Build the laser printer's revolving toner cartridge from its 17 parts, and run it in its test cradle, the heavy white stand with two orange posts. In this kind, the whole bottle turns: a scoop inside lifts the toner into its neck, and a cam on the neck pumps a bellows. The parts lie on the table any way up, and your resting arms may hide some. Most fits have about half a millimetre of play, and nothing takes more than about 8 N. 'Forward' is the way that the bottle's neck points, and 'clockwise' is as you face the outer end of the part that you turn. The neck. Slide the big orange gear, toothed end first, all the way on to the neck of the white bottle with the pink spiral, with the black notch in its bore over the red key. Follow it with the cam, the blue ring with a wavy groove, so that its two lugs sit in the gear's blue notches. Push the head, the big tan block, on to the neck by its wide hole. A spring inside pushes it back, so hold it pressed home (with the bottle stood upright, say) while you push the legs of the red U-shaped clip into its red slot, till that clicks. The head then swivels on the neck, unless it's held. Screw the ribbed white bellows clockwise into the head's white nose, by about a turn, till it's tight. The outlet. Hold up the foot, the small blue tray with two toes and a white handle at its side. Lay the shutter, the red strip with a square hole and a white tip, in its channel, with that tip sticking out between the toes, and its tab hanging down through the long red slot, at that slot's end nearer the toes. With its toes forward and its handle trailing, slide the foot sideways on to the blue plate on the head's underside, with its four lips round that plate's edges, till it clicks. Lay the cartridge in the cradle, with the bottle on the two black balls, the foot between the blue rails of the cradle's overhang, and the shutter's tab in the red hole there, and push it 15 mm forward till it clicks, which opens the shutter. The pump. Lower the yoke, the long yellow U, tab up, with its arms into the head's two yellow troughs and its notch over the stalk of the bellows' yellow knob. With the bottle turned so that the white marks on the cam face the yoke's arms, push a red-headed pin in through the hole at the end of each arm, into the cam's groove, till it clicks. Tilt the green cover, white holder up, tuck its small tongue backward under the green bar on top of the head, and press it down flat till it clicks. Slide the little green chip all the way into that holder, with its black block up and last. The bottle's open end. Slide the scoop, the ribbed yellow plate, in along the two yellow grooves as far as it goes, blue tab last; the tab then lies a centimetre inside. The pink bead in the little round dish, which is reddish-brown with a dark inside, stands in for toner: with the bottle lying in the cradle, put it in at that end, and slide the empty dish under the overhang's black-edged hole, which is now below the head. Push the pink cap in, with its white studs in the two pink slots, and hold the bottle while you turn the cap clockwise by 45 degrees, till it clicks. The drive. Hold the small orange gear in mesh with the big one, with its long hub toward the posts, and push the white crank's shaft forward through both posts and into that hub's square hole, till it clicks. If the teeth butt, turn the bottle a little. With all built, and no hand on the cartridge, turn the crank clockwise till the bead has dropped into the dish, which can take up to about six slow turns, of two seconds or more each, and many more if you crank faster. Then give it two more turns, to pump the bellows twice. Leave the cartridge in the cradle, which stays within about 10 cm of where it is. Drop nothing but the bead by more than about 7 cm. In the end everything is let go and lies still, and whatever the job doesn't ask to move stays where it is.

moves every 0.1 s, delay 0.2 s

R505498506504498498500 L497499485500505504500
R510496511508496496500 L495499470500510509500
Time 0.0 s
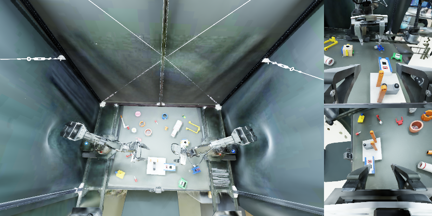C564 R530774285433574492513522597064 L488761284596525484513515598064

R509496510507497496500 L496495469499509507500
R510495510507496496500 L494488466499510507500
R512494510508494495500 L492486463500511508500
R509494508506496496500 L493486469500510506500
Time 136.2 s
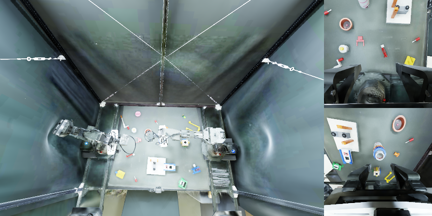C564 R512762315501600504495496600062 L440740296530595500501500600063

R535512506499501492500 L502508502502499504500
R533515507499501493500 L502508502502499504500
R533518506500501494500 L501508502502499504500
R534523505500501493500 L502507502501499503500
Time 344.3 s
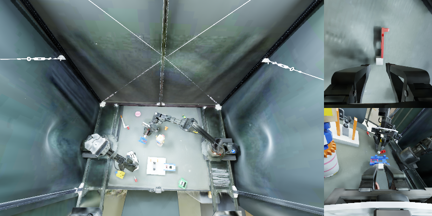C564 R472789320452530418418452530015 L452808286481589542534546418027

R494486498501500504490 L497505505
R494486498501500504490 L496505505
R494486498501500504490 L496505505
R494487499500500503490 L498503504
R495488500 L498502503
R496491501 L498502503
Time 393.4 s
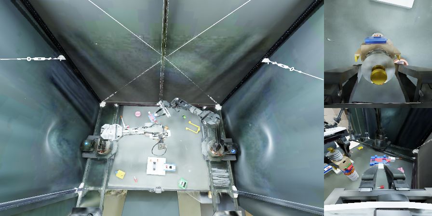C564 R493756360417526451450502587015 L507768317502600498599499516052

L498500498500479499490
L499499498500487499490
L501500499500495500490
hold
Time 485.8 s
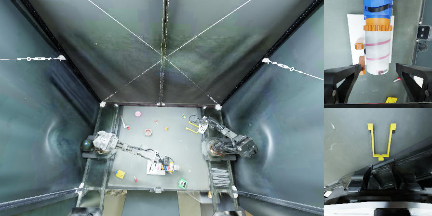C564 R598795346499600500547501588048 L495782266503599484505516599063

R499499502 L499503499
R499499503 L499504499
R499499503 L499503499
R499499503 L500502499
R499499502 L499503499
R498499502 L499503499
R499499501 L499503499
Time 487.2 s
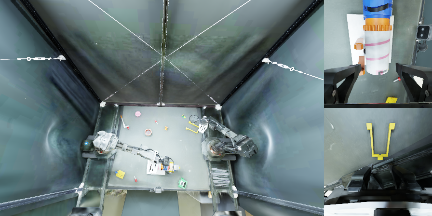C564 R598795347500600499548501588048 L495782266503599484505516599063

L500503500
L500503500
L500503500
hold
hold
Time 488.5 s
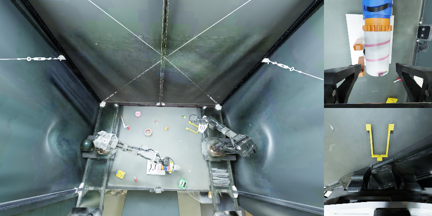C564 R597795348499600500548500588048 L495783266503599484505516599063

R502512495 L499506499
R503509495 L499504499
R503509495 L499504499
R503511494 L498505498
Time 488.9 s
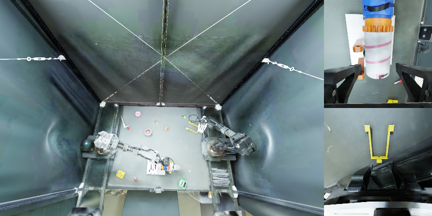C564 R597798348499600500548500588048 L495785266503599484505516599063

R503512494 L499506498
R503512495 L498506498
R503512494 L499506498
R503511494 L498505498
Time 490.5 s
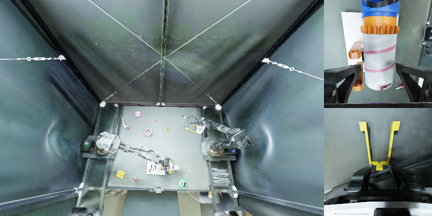C564 R597808349499600500548500588048 L496792265503599484505516599063

R503503493 L498500498
R503503494 L498500498
R502502496 L498500498
R502502495 L498500498
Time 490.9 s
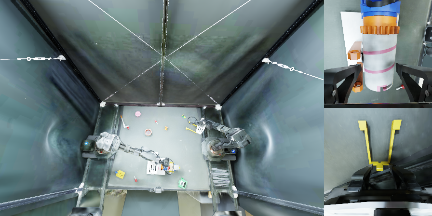C564 R597809348499600500549501587048 L496793265503599484505516599063

R502502495 L498500498
R502501496 L498501498
R501501496 L499500498
R501501496
R502501496
R501501496
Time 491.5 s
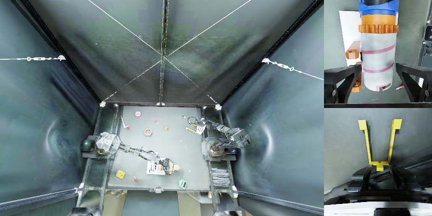C564 R598809348499600499549501587048 L495793265502599484505516599063

R501501496
R501501496
R501501496
R501501496
R501501497
R501501497
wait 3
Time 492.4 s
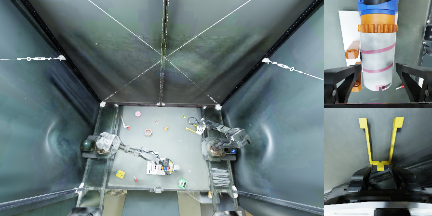C564 R598810347500600499549501587048 L495793265502599484505516599063

R500500500500499501461 L500500501500499501483
R500500500500499500461 L500500500500499501483
R500500500500500500474 L500500500500500500490
R500500500500500500490 L501499500500500500493
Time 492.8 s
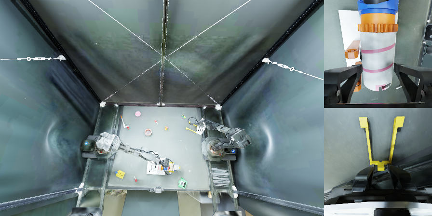C564 R598810347500600499548501588027 L495793265502599484505516599054

R500500500500500500490 L501499500500500500493
R500500500500500500491 L501499500500499500493
hold
hold
hold
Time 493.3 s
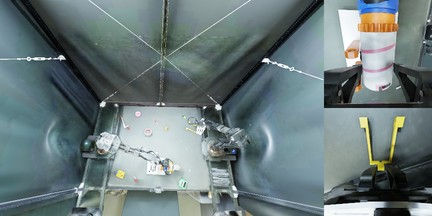C564 R598810347500600499548501588019 L495793265502599484505516599053

hold
R500494500 L501500500505500499490
R500488500 L501500501511500499490
R500485501 L501500501514500499490
R499483503 L501500501515500499490
R497487505 L501500501510500499490
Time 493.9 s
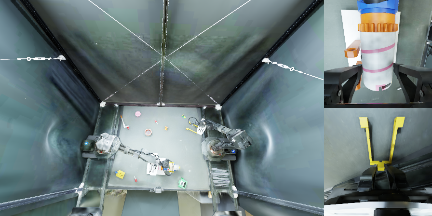C564 R599808346500600498548502588019 L495793265502600491505509600053

R497488506 L501499501509501499490
R497488506 L501500501509500500490
R497487506 L502500500510500499490
R497490506 L502500500506500499490
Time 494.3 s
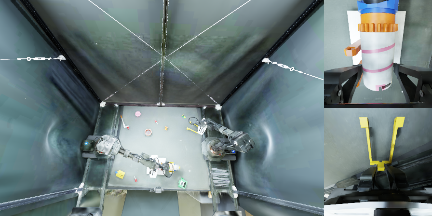C564 R599804345501600497548502588019 L495793265503600504505495600053

R497491506 L501500501506500500490
R497490506 L501500500507500499490
R497489506 L501500500508501499490
R497489506 L501499500507501499490
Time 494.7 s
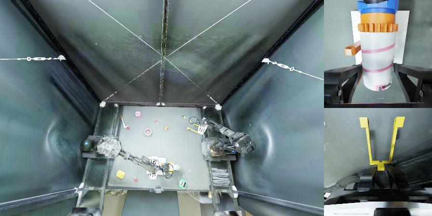C564 R599802345501600497548502588019 L495793265503599513504487599053

R497492506 L501499500504500499490
R497495506
R497496506
R497496506
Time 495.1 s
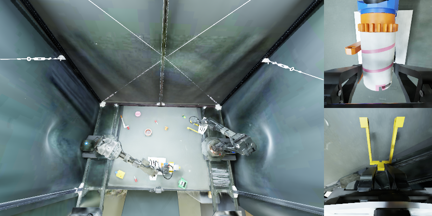C564 R599800345501600498548502588019 L495793265503598520505480598053

R497496506
R497496506
R497496506
R497497506
R497497506
R497497506
R497497506
R497497506
R498498504
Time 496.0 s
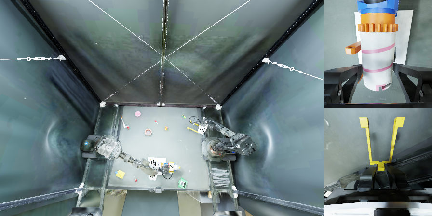C564 R599799346501600498548502588019 L495793265504598520504479598053

R498498503
R499499502
R499499502
hold
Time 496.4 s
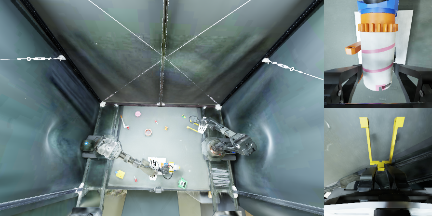C564 R598799347500600499548501588019 L495793265504598520504479598053

hold
L501500500500500500514
L501500500500500500511
L500500500500501500508
hold
L499501501
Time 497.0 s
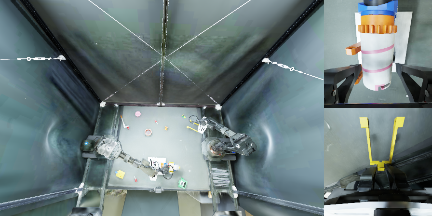C564 R598798347500600499548501588019 L495792265504598520504480598062

L499501501
L499501501
L499501501
L499501501
L499501501
L499501501
L499501501
L499501501
R486484500500498500490 L499488498
R472467500500496500490 L499476495
R462465496500494500490 L499470493
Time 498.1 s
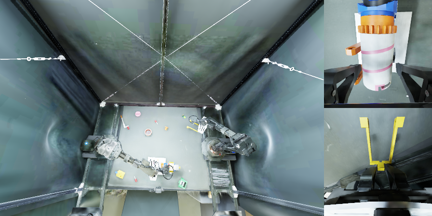C564 R597798347500600499548501588019 L495792265504598520505480598063

R461471492500494501490 L499468490499502499500
R462476490500495501490 L499467490498503499500
R476485493500496500490 L500475493498502498500
R476487490500496500490 L498475492498505499494
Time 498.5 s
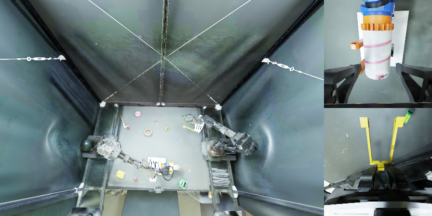C564 R586787346500600498543502590019 L494785264502598522506478597063

R471485486500496500490 L495473488497509499494
R464482482501495500490 L492470485497511499500
R475488487500496500490 L494476488497507498500
R477489485500496500490 L494479489497507499495
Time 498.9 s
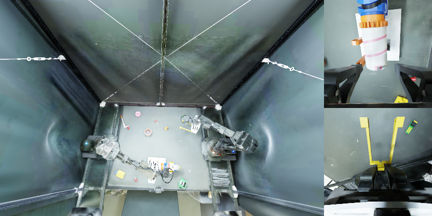C564 R577782342500600498539502592019 L493780261502598520514479597058

R475487482500496500490 L492481489497509500495
R468485475501494500490 L491479487496511500500
R478490482501496500490 L493483490497507499500
R480490481501496501490 L493485490497507498495
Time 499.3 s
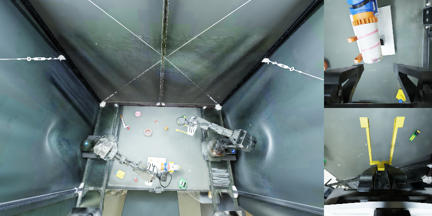C564 R568778336500600497535502594019 L490775258502598518524482595053

R477488478501496501490 L492486490497510499495
R472487470500495501490 L489487488496512500500
R481491478500496500490 L491491491497508500500
R483491477500496500490 L490493492498507500495
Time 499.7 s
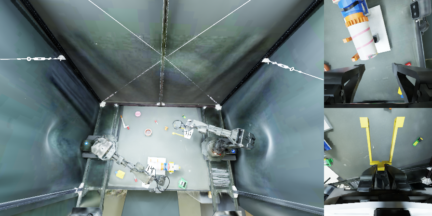C564 R560775329500600498531502595019 L488772255504599516535484592049

R481490472501497500490 L488495492498509500495
R477488465501495501490 L486495490497511501500
R485491474501496501490 L489496492498508500500
R487492475501496501490 L490497492497507500500
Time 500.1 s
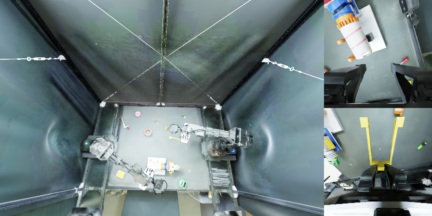C564 R553772320501600497528503596019 L485771252504599513545486588044

R486491470500497501490 L488499491497509501500
R483490461500495501490 L486500490497511501500
R489492472500496501490 L489499493498508500500
R491493472500496501490 L489501493498508500500
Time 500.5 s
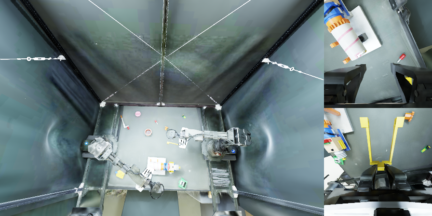C564 R548770310501600497524502597019 L482771249504599511555489583044

R491493468501497501490 L488503492497509500500
R489492458501495501490 L486505491497511501500
R492493470500496501490 L489503492498508501500
R495494470500496501490 L489504493498508501500
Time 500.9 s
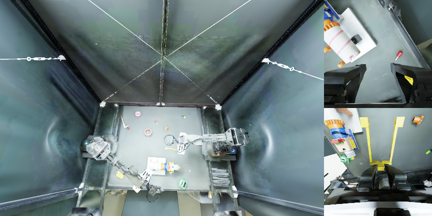C564 R545768300501600497520502598019 L479773246505600509564490576044

R496495467500497501490 L487507492497509500500
R496494457501496501490 L485509491497511500500
R497495469501496502490 L488505493498508500500
R499497470500496502490 L488508494498508501500
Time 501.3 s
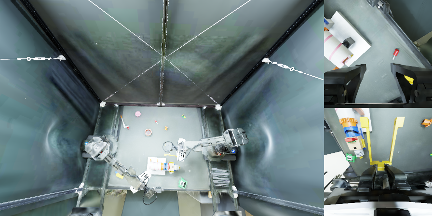C564 R543767289502600497516503599019 L476776243504600506572492569044

R500498467500497502490 L486512493497509501500
R501498458500496502490 L484515492497511501500
R501497469500496502490 L488509494497507500500
R502508474500497501490 L486513494497508500500
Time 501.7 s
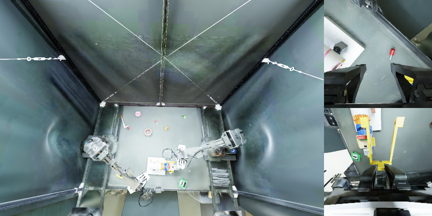C564 R543767277502600497513502599019 L472781241504600504580494560044

R502515477 L485518495497509500500
R504518475500498502490 L484520494497510501500
R506514482500497501490 L487514495498507501500
R505512491 L488512497499505500500
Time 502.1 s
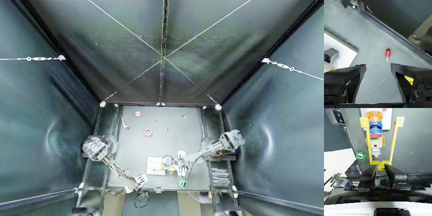C564 R542770268501600497510503599019 L468787239504600501586496551044

R504511497 L489513498499505500500
R504511499 L489513499499505501500
R504509499 L491511499499504501500
R504508499 L492509500
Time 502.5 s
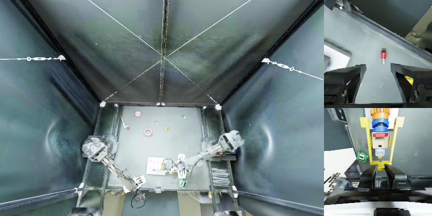C564 R543774265500600497509503600019 L465792238504600500590497544044

R504507499 L493508500499502501500
R504506499 L492509499499503501500
R504506499 L492509499
R504506499 L492509499499502501500
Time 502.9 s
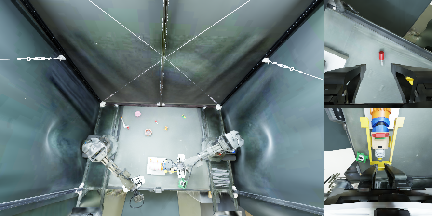C564 R543777265500600497509503600019 L464794237504600499591497541044

R504505499 L493507500
R504502499 L495504500
R504501499 L496503501
R504501499 L496503501
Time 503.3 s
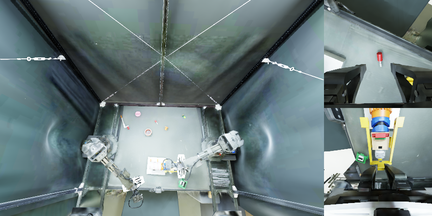C564 R543778265500600497509503600019 L462796237504600498592497539044

R504501499 L496502501
R504501499 L496502501
R504501499 L496502501
R504501499 L496502501
R503500499 L496502501
R502499499 L498501500
hold
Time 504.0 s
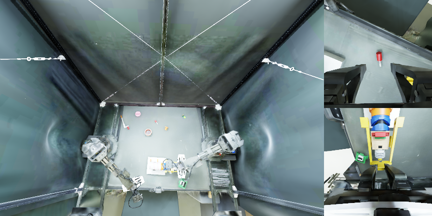C564 R543779265501600497509503600019 L462796237503600498592498539044

R500498500
R500498500
R500498500
R500498500
R500498500
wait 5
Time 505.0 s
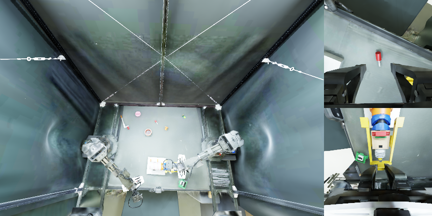C564 R543779265501600497508503600019 L462797237503600498592498539044

hold
R501504500
R502508500
R502511500
R502510500
R501510500
R502510499
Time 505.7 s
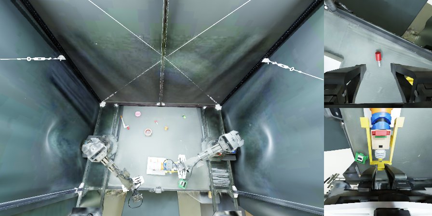C564 R544780264500600497508503600019 L462797237503600498592498539044

R502511500
R502512500502500498490
R502509500
R501506500
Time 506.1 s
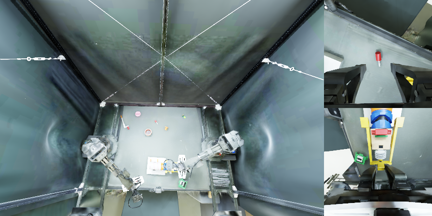C564 R544783264499600497508503600019 L462797237503600498592498539044

R501505500
R501504500
R501504500
R501504501
R501504501
R500503500
R500503500
R500503500
R500503500
R500503500
R500502500
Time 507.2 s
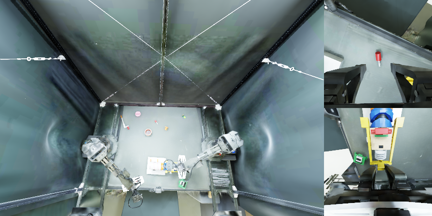C564 R545784264500600498508502600019 L462797237503600498592498539044

hold
hold
hold
hold
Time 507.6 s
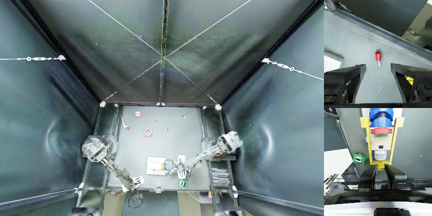C564 R545785264501600498508502600019 L462797237503600498592498539044

hold
R499501500
R498501500
R499504500
R499505500
R499503500
R500503501
R500502501
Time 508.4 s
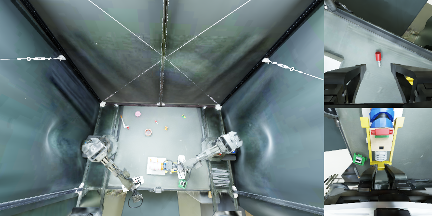C564 R544786264501600498508502600019 L462797237503600498592498539044

R501502501
R501502501
R501501501
R501501501
R501501501
R501501501
R501501501
R501501501
R501501501
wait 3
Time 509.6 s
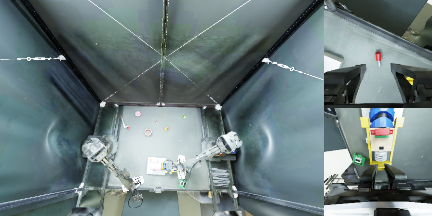C564 R544786264501600498508502600019 L462797237503600498592498539044

hold
R500502500
R500504501
R500505500
R500506500
R500507500
R500507500
R500505500
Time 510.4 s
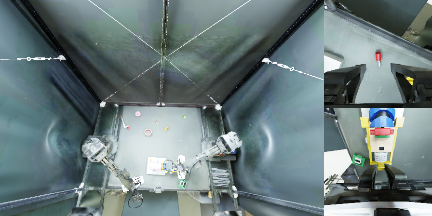C564 R544788264501600498508502600019 L462797237503600498592498539044

R501503500
R500502500
R500502501
R501502500
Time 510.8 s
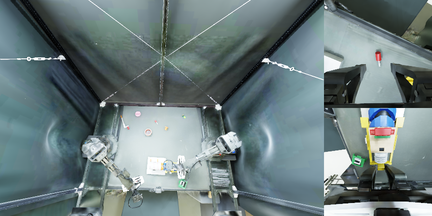C564 R544789264501600498508502600019 L462797237503600498592498539044

R501502500
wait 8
R500501501500500500518
R500501501500500500518
R499499500499500501513
hold
R499498499
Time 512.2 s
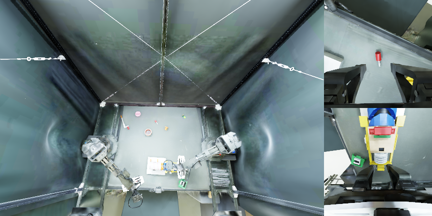C564 R545790264501600498508501600034 L462797237503600498592498539044

R499497500
R499497500
R498496500
R499497500
R499497500
R499497500
R498496499
R498496499
R499497500
R499497500
R498496499
R498496499
R499497500
R499497500
R498496499
R498496499
R499497500
R499497500
R498496499
R498496499
R499497500
R499497500
R498496499
R498496499
R499497500
R499497500
R498496499
R498483500
R498471500
R489458495496498501500
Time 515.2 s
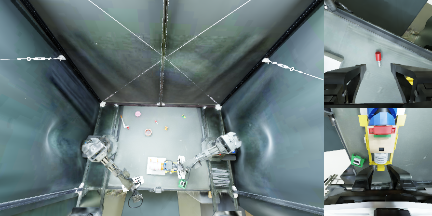C564 R545790264501600498508502600035 L461797237503600498592498539044

R481452490492497501500
R471455487487494501500
R465459485483492501500
R461468485481491503500
